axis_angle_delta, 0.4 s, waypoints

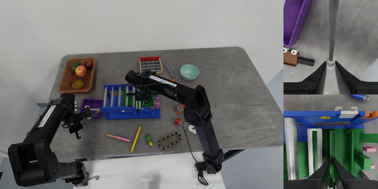R 363 -16 95, 25 -2 -97, -6 -100 1, 5. L 228 334 80, 6 7 -100, -93 -37 -9, 14. Camera -134 23 865, 57 -4 -82, -8 -100 -1

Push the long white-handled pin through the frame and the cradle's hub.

right position: 0.0 0.0 0.0; rotation: -0.86 0.30 -0.41 0.1; gripper: 0.0
left position: -1.5 -0.8 -1.3; rotation: -0.66 0.54 -0.52 6.3; gripper: 0.0
